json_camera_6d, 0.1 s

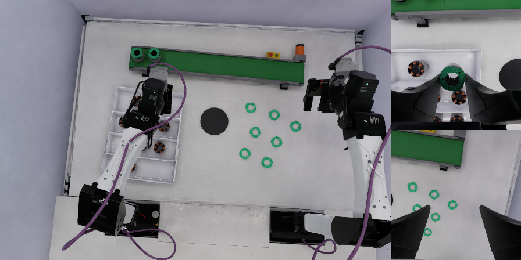R 398 -105 881, -1 -50 87, 100 -4 -1, 93. L -123 -108 979, 8 -52 85, 99 12 -2, 43. Camera 1064, 0 -15 -99
{"right": {"position": [0.398, -0.105, 0.881], "rotation": [-0.040, -0.864, -0.501, 0.999, -0.039, -0.012], "gripper": 0.093}, "left": {"position": [-0.123, -0.108, 0.979], "rotation": [0.094, -0.848, -0.522, 0.992, 0.122, -0.020], "gripper": 0.043}}

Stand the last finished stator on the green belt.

{"right": {"position": [0.398, -0.105, 0.880], "rotation": [-0.040, -0.864, -0.502, 0.999, -0.039, -0.012], "gripper": 0.093}, "left": {"position": [-0.120, -0.129, 0.983], "rotation": [0.093, -0.848, -0.522, 0.993, 0.120, -0.019], "gripper": 0.000}}
